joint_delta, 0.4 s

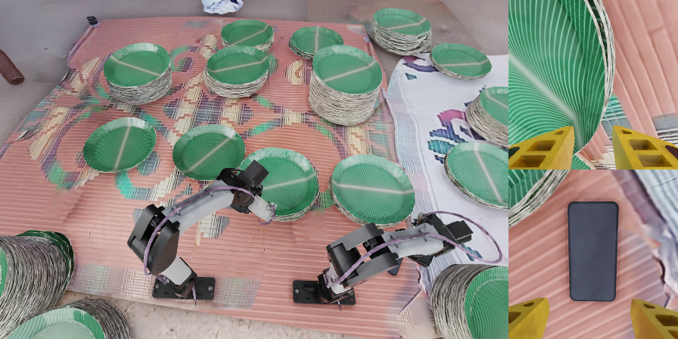R joints -71 80 59 -56 -11 -37, 119 -482 116, 25 -15 -96, -54 -84 -1, 59. L joints -41 87 66 -49 -5 82, 266 20 125, 31 -16 -94, -79 50 -35, 27. Camera -185 -5 982, 57 2 -82, 3 -100 0

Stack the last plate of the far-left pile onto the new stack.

R500500500500500500501 L613457529435506511501
